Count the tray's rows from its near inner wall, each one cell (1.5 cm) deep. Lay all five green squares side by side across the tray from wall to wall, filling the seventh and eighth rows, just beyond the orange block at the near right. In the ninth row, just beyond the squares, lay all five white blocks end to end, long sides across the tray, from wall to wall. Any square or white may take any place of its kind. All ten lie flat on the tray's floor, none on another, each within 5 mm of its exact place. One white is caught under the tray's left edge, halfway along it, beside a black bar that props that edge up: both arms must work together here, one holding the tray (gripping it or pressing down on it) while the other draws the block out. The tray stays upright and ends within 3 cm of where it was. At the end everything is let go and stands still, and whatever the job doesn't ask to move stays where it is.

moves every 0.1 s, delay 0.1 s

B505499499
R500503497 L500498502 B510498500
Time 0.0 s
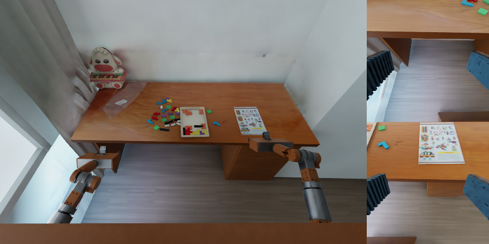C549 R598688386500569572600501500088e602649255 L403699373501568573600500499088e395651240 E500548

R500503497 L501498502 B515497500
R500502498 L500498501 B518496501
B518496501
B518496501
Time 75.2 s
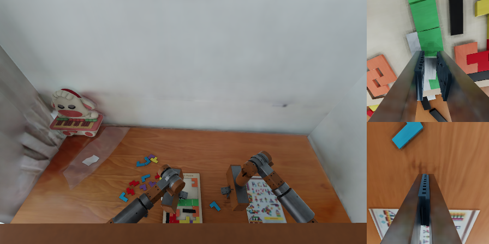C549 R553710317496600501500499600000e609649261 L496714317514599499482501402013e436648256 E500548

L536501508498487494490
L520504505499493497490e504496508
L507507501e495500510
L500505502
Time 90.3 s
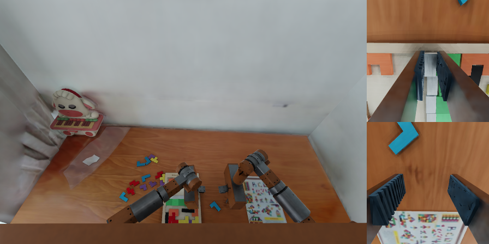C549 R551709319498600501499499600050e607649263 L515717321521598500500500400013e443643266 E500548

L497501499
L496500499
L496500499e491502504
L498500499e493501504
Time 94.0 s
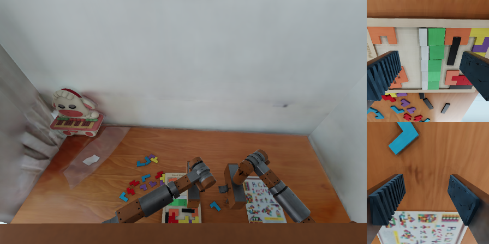C549 R551709319498600501499499600050e607649263 L508704318496600499500499400070e449639270 E500548

hold
hold
hold
hold
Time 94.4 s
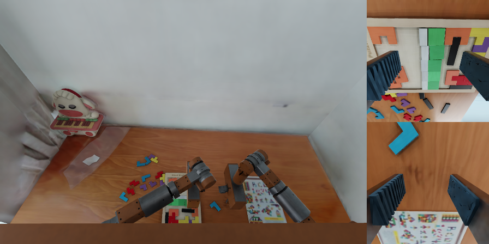C549 R551709319498600501499499600050e607649263 L508704318496600499500499400070e449639270 E500548

hold
hold
hold
hold
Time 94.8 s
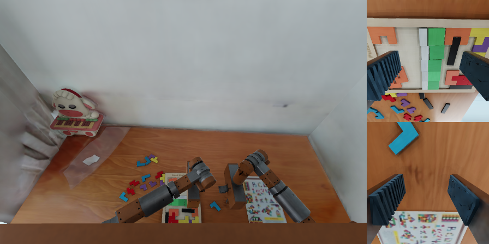C549 R551709319498600501499499600050e607649263 L508704318496600499500499400070e449639270 E500548

done
